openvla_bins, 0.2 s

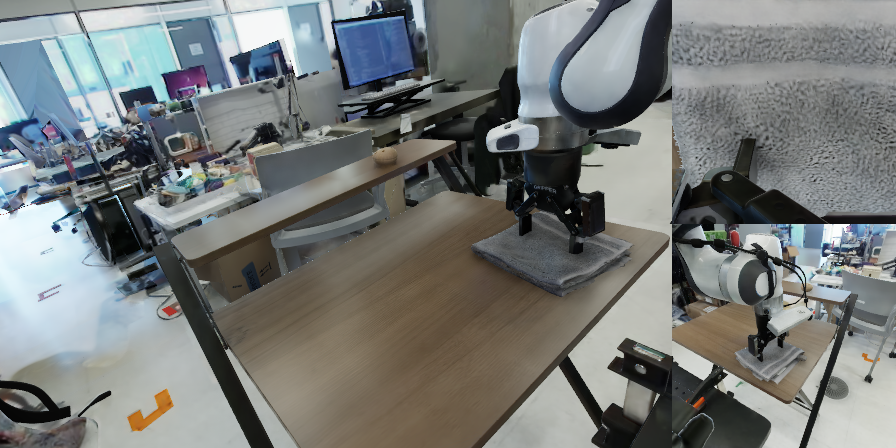R 348 34 608, 20 89 40, 39 30 -87, 88. Camera 361, -21 -89 -40

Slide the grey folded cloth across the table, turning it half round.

111 132 127 139 172 148 255
